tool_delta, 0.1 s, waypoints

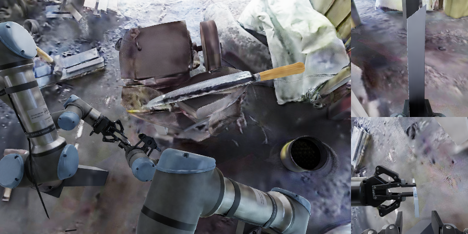R -359 1072 160, -46 81 37, 63 59 -51, 42. L -431 1192 220, 65 59 -48, -61 3 -79, 21. Camera 1431, -13 96 26, 99 14 0

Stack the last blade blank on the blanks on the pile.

R500501499499500501499 L501501501499500499479
